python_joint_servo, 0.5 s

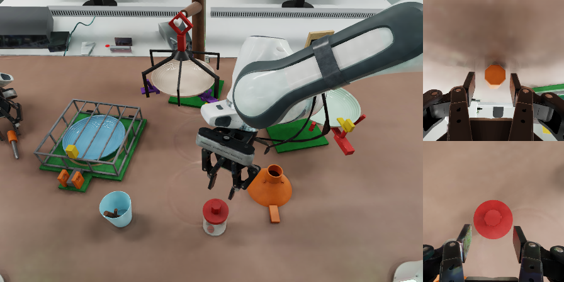R joints 24 7 34 -131 29 132 -111, 201 -42 156, -37 20 -90, 50 87 -1, 48. L joints 3 55 20 -77 -24 82 -1, 492 648 22, -63 -40 -67, 53 -85 0, 43. Camera -134 6 728, 65 -4 -76, -2 -100 3
right.servo_j([0.412, 0.118, 0.595, -2.281, 0.502, 2.299, -1.938])
right.gripper.move(0.048)
left.servo_j([0.059, 0.965, 0.350, -1.344, -0.411, 1.434, -0.019])
left.gripper.move(0.043)

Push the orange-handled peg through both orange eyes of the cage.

left.servo_j([0.061, 0.982, 0.348, -1.326, -0.408, 1.432, -0.016])
left.gripper.move(0.042)
